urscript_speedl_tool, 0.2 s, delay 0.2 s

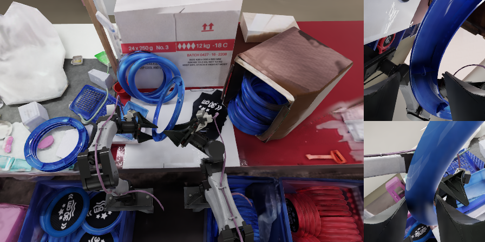R -45 666 328, -83 -27 49, 30 52 80, 36. L -128 812 386, 87 43 23, 28 -83 48, 62. Camera 995, 1 88 48, 100 -1 0

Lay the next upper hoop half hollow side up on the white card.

speedl(in_tool([0.000, -0.003, -0.001, 0.00, 0.00, 0.00]), a=5) # right
rq_move(255) # right
speedl(in_tool([-0.001, -0.001, -0.001, 0.01, 0.00, -0.01]), a=5) # left
rq_move(255) # left
